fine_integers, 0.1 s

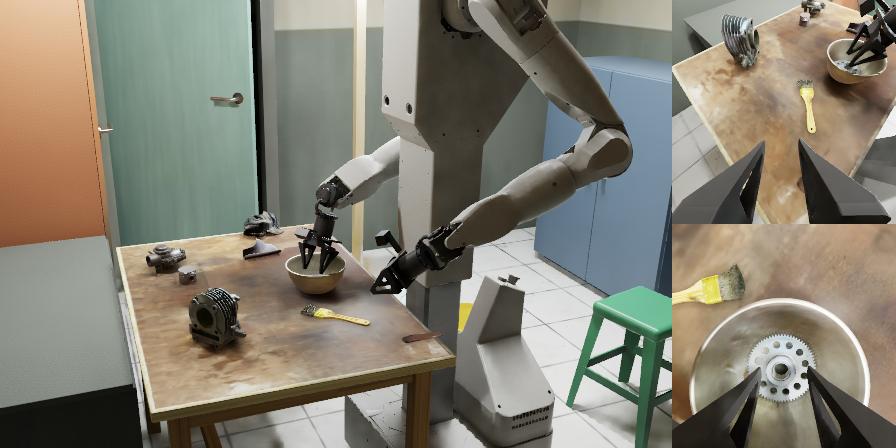R 330 -115 66, 36 21 -91, 50 -86 0, 54. L 311 241 156, 51 -58 -64, -75 -66 -1, 41. Base. Camera 1047 1623 883, -39 -86 -34, -91 41 0
32969,-11484,6643,-28662,-7773,-6169,5358,31123,24136,15571,23367,-10667,11028,4118,0,0,0

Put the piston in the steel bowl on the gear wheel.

33118,-11702,9273,-28711,-7616,-6138,5617,31121,24128,15561,23365,-10667,11031,4154,-1,-1,2
